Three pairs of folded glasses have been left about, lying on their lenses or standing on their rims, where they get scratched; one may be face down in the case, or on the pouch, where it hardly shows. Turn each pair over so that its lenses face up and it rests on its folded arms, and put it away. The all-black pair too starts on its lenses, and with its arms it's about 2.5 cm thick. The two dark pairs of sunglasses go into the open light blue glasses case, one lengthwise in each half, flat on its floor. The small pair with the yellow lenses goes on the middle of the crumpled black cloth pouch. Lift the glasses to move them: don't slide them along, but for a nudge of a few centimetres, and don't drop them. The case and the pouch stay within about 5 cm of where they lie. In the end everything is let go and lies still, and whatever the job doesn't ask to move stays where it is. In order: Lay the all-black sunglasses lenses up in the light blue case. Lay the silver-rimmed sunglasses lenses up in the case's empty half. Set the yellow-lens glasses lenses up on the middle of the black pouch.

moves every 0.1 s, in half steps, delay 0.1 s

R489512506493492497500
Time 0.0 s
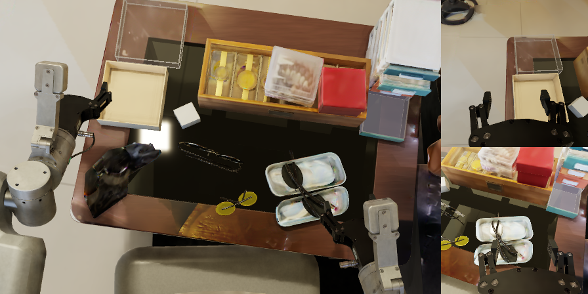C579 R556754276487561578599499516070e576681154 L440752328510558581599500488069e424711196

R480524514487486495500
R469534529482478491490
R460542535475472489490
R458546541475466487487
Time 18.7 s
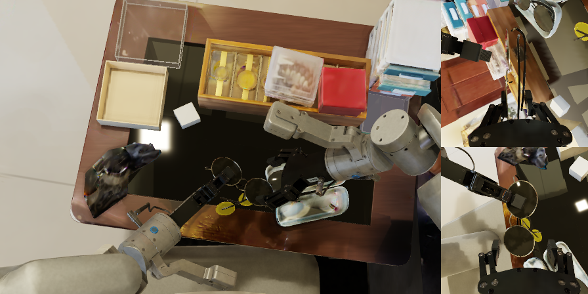C579 R520749284434574491528536589069e607692225 L503754288561546564457587478024e392689234

R496498501 L501498504
L501498504
L501498504
L499498504
hold
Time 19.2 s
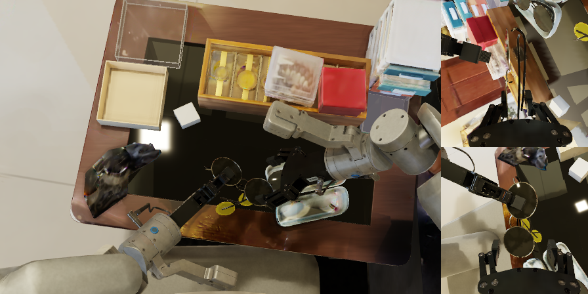C579 R520749284433574491527536589069e607692225 L503754288561546564457587478024e392689234

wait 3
R493510495500504500500
R486520491498506500500
R481524486496506501500
R480526490
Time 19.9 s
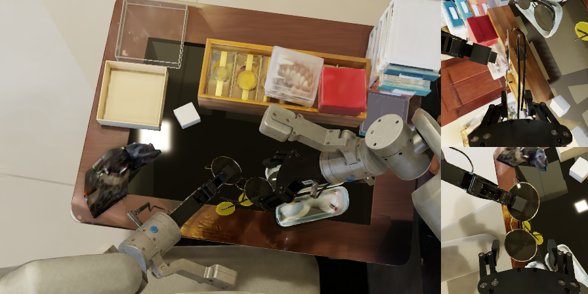C579 R518752284433574492530536588069e606693224 L503754289561546564457588478024e392689234

R482524491
R485518495
R491512498500502500494
R494506499500502500494
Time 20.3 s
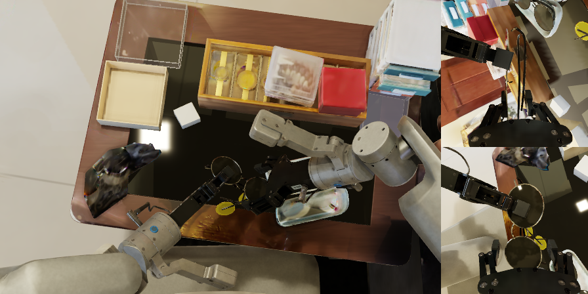C579 R514756282433574493531537588068e603696223 L503754289561546564457588478024e392689234

R498502498500500500488
R500502500500500500488
R502502500500500500488
R500500500500500500488
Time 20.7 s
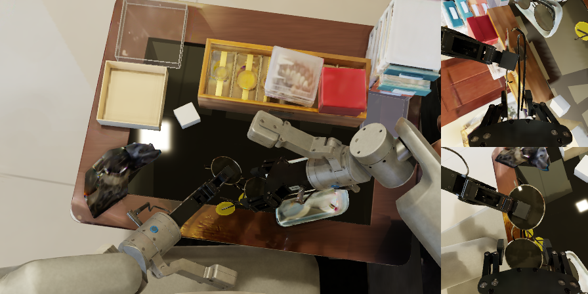C579 R514756282433574493531537588054e603696223 L503754289561546564457588478024e392689234

R500500500500500500488
R500500500500500500488
R500500500500500500494
R500500500500500500494
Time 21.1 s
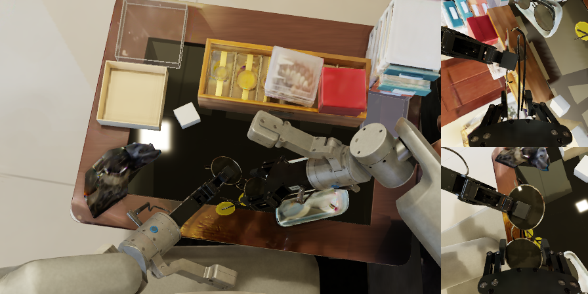C579 R514756282433574493531537588050e603696223 L503754289561546564457588478024e392689234

R500500500500500500494 L500500498500500500520
R500500500500500500504 L500498498500500500520
R521510502 L484486481500500500514
R540518506 L468474464
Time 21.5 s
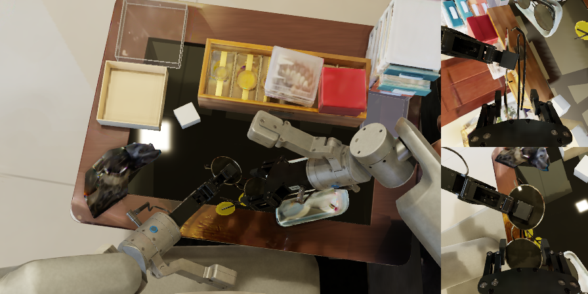C579 R514756282433573493531537588050e603696223 L502753288561546564457588478042e391688233

R566526505508486488500 L457476458481496496500
R578528502516470480500 L453476461463490489500
R590524500522464477500 L450470474456486485500
R595522495523462475500 L448472478450484484500
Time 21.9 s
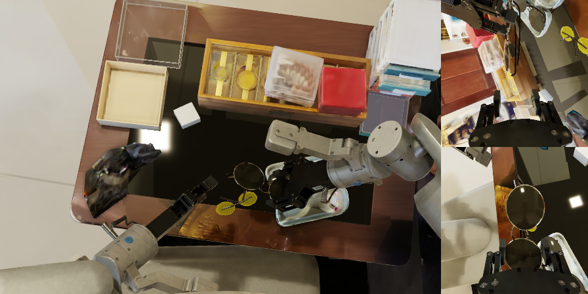C579 R527761282441580490520527594050e608691225 L494748281561554558463584460044e383679228

R594526489523462475500 L446470487450482484500
R589530488522462477500 L448468494452484483500
R571546487520464478500e522468508 L448470496454484485500
R551558491520466478500e509482512 L447470499456484487500
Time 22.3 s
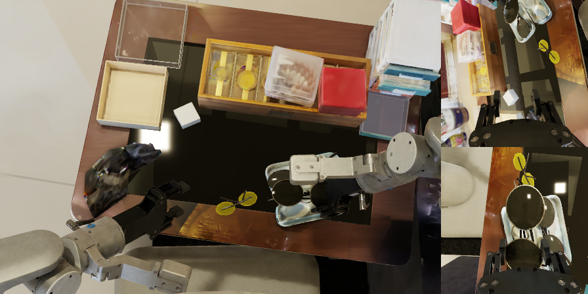C579 R545768280459590490495509599050e615683225 L483743277563566541480565426044e375667222

R528556496515472483500 L459476498463488489500
R508548498512478487500 L465482501474490491500
R496524501507488494500 L480490502487494495500
R496506499 L491500504
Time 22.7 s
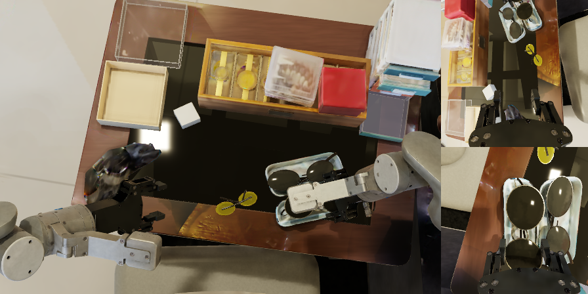C579 R551779279471596493477500597050e615682227 L476739276565569530492546411044e372658218

hold
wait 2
R502510500
R504520497
R503528493
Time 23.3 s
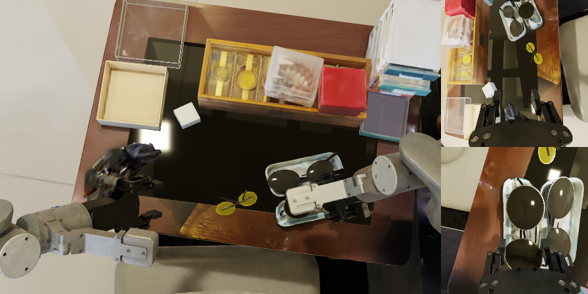C579 R551781280471596494476499597050e614683227 L475739276565570530492545411044e372658218

R503530493
R501524494
R501520496
R500514498498500500514
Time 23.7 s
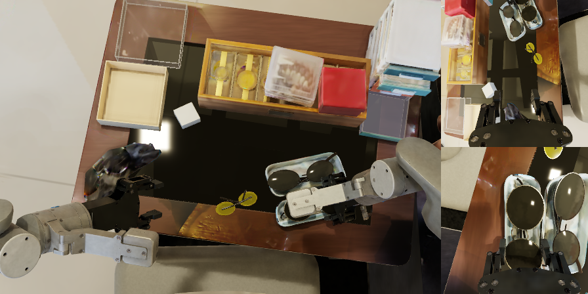C579 R551785279471596494476499597050e613685227 L475739276565570530492545411044e372658218

R500508498498500500511
R500502498500500500507
hold
hold
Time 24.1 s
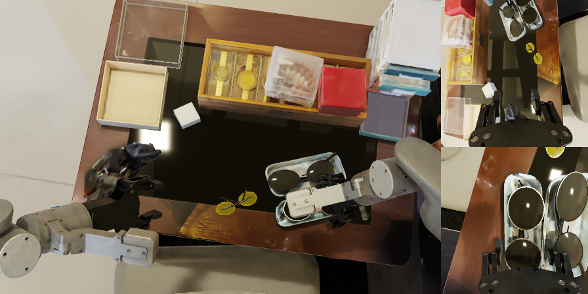C579 R551787279471596493476500597060e612685228 L475739276565570530492545411044e372658218

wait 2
R500476498
R498450500
R460450506500494500500
R425460512502488500500
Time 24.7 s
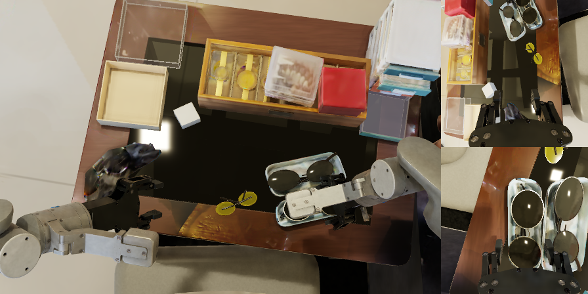C579 R550781278472596492476501597060e613684228 L476739276565570530492545411044e372658218

R390478513503486504494
R380494513500486502494
R382500510500486502488
R384500512501486504488
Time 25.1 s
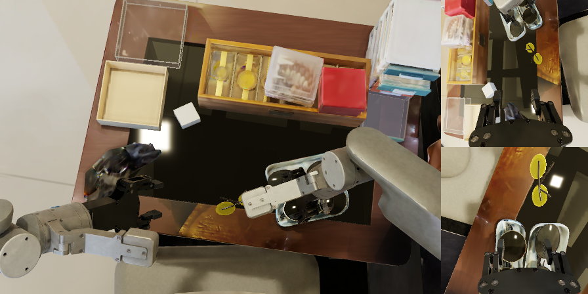C579 R530778280473596490467500594053e604691236 L476739276565570530492545411044e372658218

R418514509500490502491e447516548
R444526507500492500500e459508539
R479518506
R489504504
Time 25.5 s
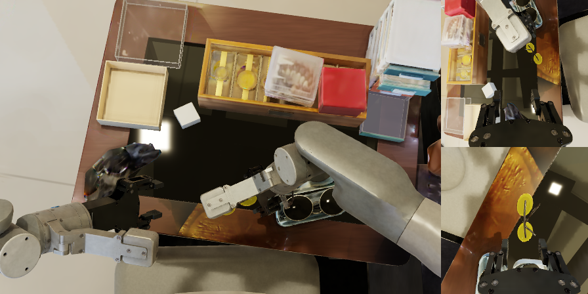C579 R515781281474596488460501592043e594695244 L476739276565570530492545411044e372658218

hold
hold
hold
hold
hold
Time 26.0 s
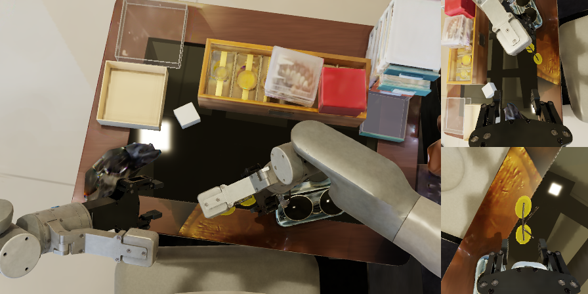C579 R515782281474596488460500592043e593695244 L476739276565570530492545411044e372658218

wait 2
R498514500
R496528501
R493538495500498500500
R491540494
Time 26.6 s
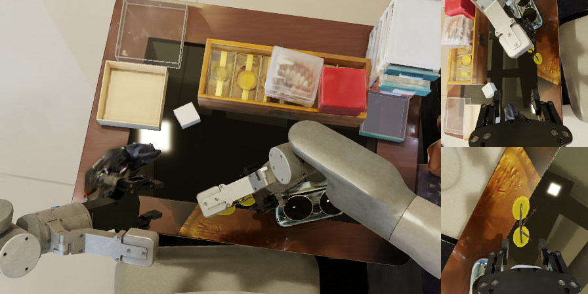C579 R514785282473596489460500591043e592696244 L476739276565570530492545411044e372658218

R492534491
R494526493
R495516495498500500494e494498509
R497510495498500500494e498496511
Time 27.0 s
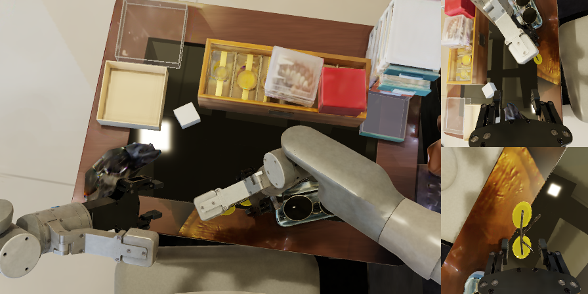C579 R512791281473596488459500591042e589698244 L476739276565570530492545411044e372658218

R502504502500500500488
R500500500500500500488
R500500500500500500488
R500500500500500500488
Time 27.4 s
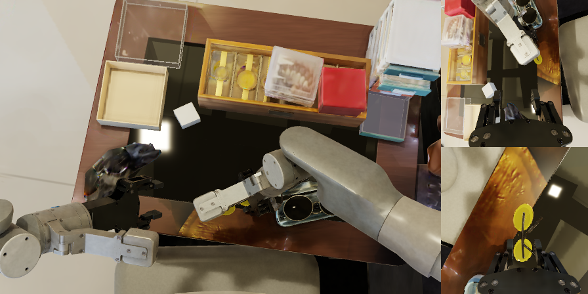C579 R512792281473596488459500591028e588697245 L476739276565570530492545411044e372658218

R500500500500500500488
R500500500500500500488
R500500500500500500494
R500500500500500500494
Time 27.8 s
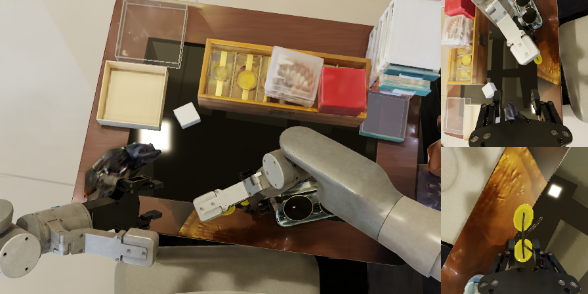C579 R512792281473596488459500591025e589697245 L476739276565570530492545411044e372658218

R500480500505498503494 L500496500491498498500
R500460500512496508504 L500494500483494495500
R502448502526492517500 L500490508476490493500
R504444501536486525500 L500488508469490490500
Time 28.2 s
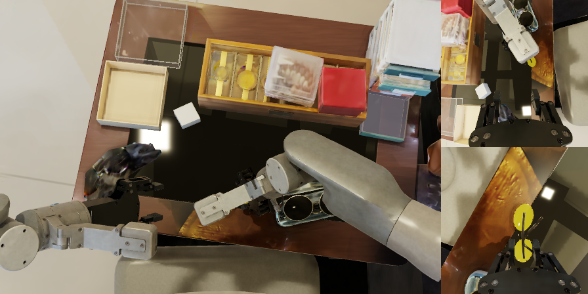C579 R511787282468595495457491590025e593695243 L476738275567571524496535406044e372658219

R503442493539484529500 L499486513465488487500
R499440494541484530500 L499486515463486487500
R494440493541484530500 L499486515463486487500
R493442493541484530500 L500484512461486488500
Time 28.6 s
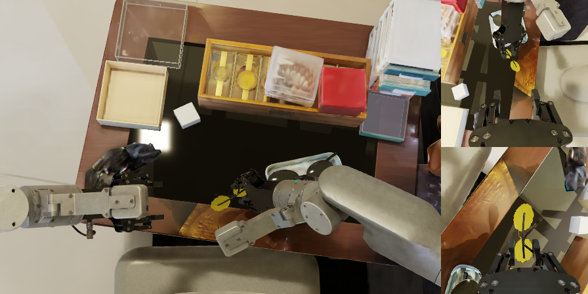C579 R509773283447583518453454575025e607689233 L476736275572569510507506400044e373659221

R487444495541484530500 L499486513461486488500
R484446493539484531500 L499486513462486485500
R482446491539484531500 L498488511461486488500
R480448494541484528500 L500488510459486488500
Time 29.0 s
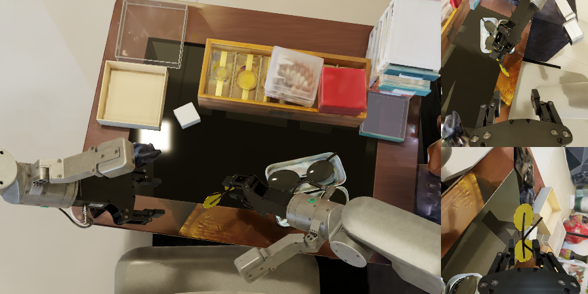C579 R504758283424554535463419545025e614684226 L476733276579561495517469406044e374662225

R478450494541484528500 L500486512460486486500
R477450497541484530500 L498488511460486486500
R475450497541484530500e486522491 L500488508461486488500
R473450497541484530500e478530494 L502488508459486488500
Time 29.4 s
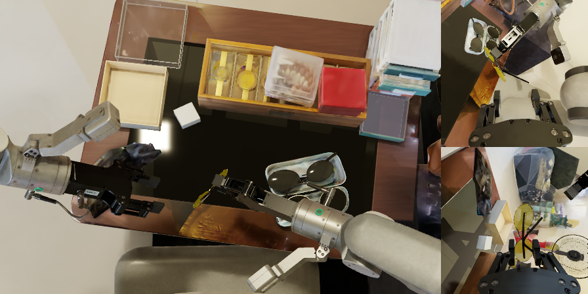C579 R499747283411527538477404515025e614684224 L476730277585550487521443420044e376665228

R473448499541486530500 L502488508458486486500e511526506
R472448502541484530500 L499490506458486486500e511528504
R473448506541484530500 L501492504461488488500
R473448506539486529500 L501494504465488489500
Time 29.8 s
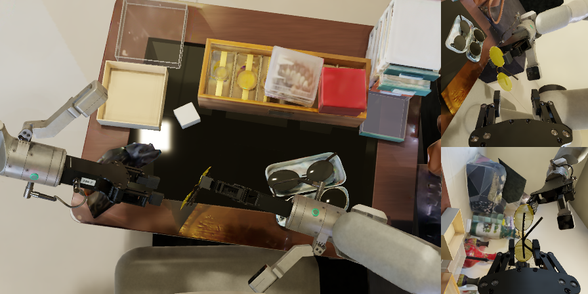C579 R492733282404490527504402479025e607691226 L477727278592535482521417447044e378670229

R476458505532490524500 L501494504471490490500
R483468506524492519500 L498496500476494493500
R491486504512496510500 L500498500489496496500
R496498503
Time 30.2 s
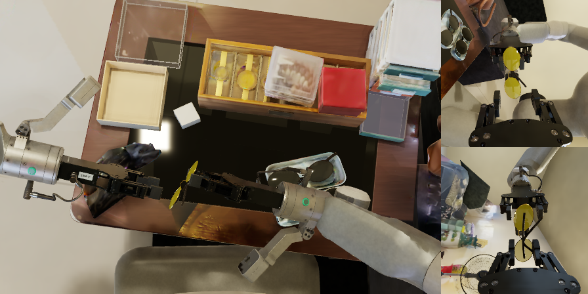C579 R489726283405473518519409463025e601696230 L477725279595527482518409462044e379672230

R500500500
hold
hold
L512504498498500502500
L524510495
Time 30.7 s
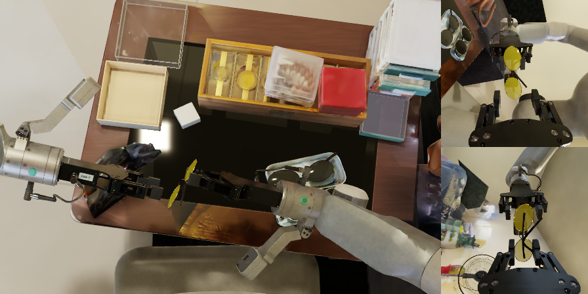C579 R489726283405473518519409463025e601696230 L477726279595527482519409463044e379672230

L531510494
L533510493
L529508492
L525506493
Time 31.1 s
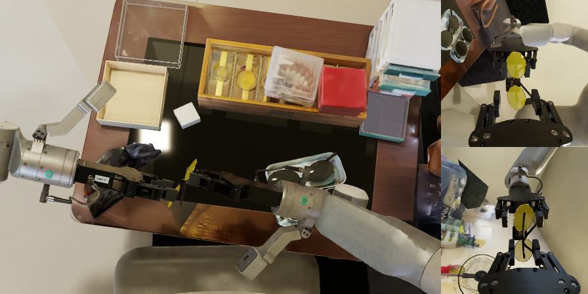C579 R489726283405473518519409463025e601696230 L483728278595527483520409463044e381674231

L515504495498502500494
L509502496498502500494
L504500499500500500488
L502500500500500500488
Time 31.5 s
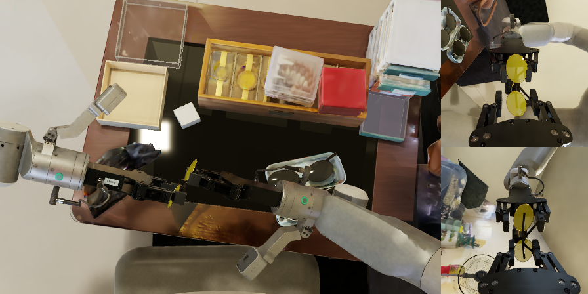C579 R489726283405473518519409463025e601696230 L485729277594527482519409464037e382676232

L502500500500500500488
L500500500500500500488
L502500500500500500488
L502500500500500500488
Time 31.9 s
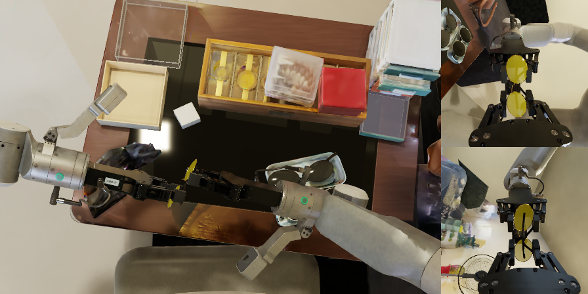C579 R489726283405473518519409463025e601696230 L486729277594527482519409464026e382676232

L500500500500500500494
L500500500500500500494
R500500500500500500519 L500500500500500500494
R502502500500500500519 L500500500500500500504
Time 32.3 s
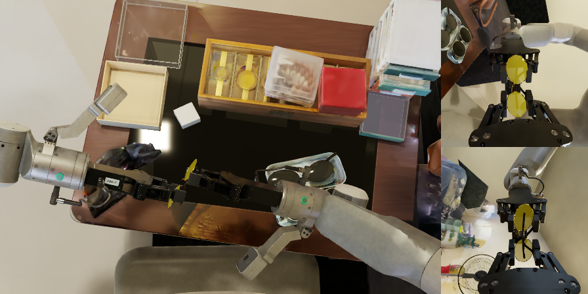C579 R489726283406473518519409463030e601696230 L486729277594528482520409464026e381675231

R524506495500500500513 L476496505503500505500
R543514493 L453494510506500511500
R553522491500500498527 L429524523516500529500
R551520491500500498527 L419554531525500542500
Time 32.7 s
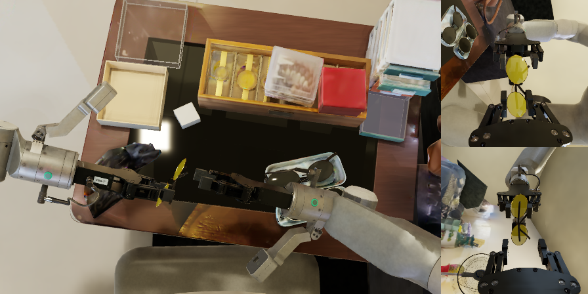C579 R494727282406472518520410462047e603695230 L479730278592535482526412460026e380673230

R531514494500500498517 L419568533528500547500
R510508498 L423578532529502549500
L428582529527502550500
L431584531527500550500
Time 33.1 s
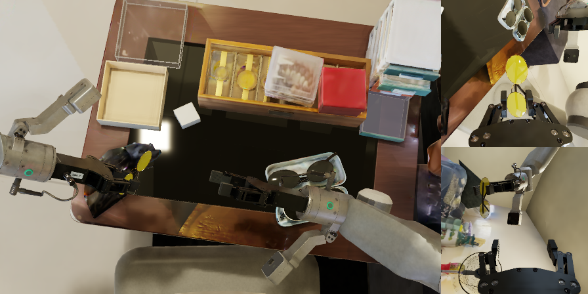C579 R499729281405473518519410462069e605693229 L463746285573568492553436444026e377668229

L436588526526502548500
L441594520526502548500
L460598512526502546500e518542496
L475598505523502544500e526556499
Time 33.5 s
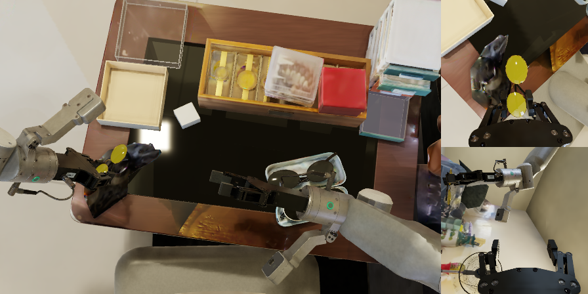C579 R499729281405473518519409462069e605693229 L448766292543590510571474434026e378670229

L495584495515502534500
L504568491512502526500
L503538493507500513500
L504514491
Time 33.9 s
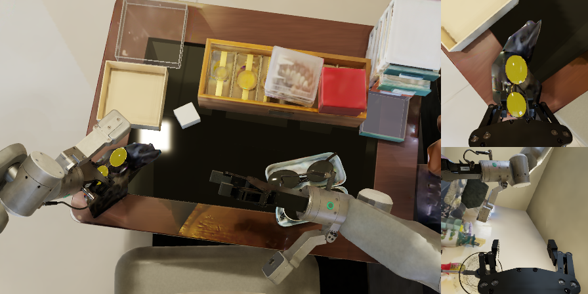C579 R499729281405473518519409462069e605693229 L446781292521596521573499432026e383680229

L496502501
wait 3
L496512503
L497524505
L500530502500502500500
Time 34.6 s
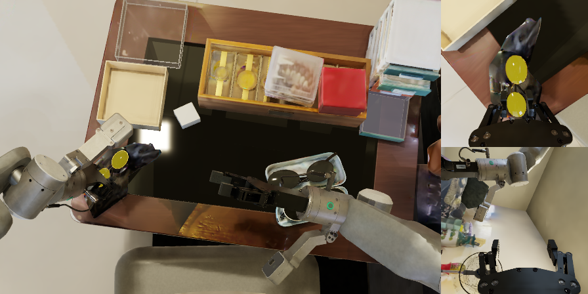C579 R499729281405473518519409462069e605693229 L446784292520596522573500432026e384681229

L502532500
L502526500
L502522498
L500514498498500498514
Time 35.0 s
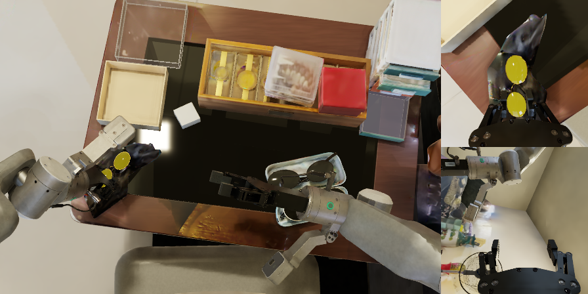C579 R499729281405473518519409462069e605693229 L446789293520595522573500431026e386683230

L502508498498500498513
L500504502500500500509
hold
hold
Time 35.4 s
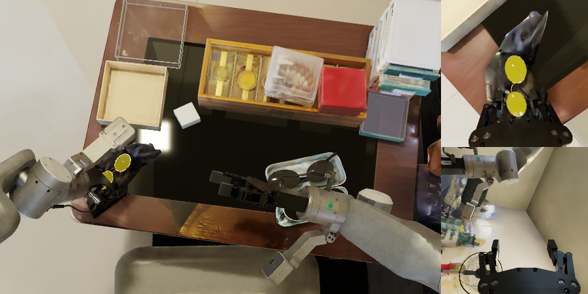C579 R499729281405473518519409462069e605693229 L446790292521596520573499432037e386684230

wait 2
L500474502
L500448500
L496422501502500500516
L491408496502500500516
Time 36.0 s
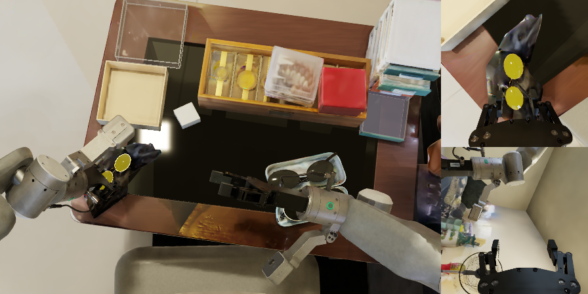C579 R499729281405473518519409462069e605693229 L446782291521596520573498431043e383680229

L489418494502500500526
L489434494502500500518
L493464497500500500510
L496486503
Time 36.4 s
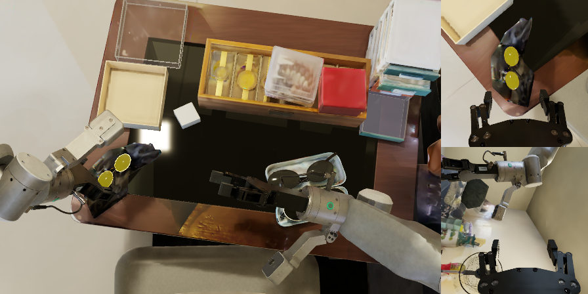C579 R499729281405473518519409462069e605693229 L444769290521596521573499431068e379674226

hold
hold
hold
hold
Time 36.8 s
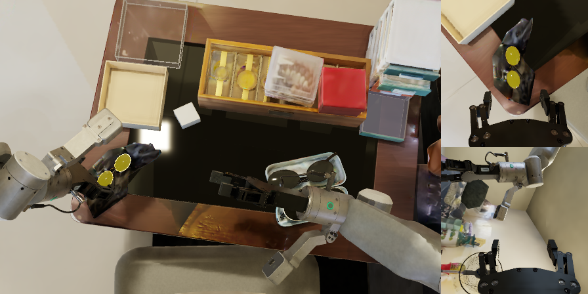C579 R499729281405473518519409462069e605693229 L444768290521596521573499431068e379673226

hold
hold
hold
hold
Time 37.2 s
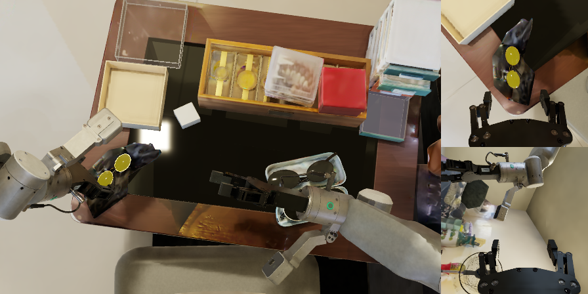C579 R499729281405473518519409462069e605693229 L444768290521596521573499431068e379673226

hold
hold
hold
hold
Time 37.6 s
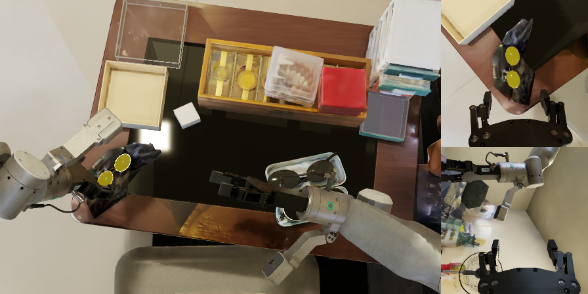C579 R499729281405473518519409462069e605693229 L444768290521596521573499431068e379673226

hold
hold
hold
hold
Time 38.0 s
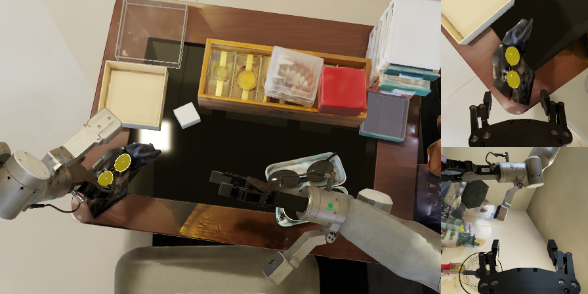C579 R499729281405473518519409462069e605693229 L444768290521596521573499431068e379673226

done
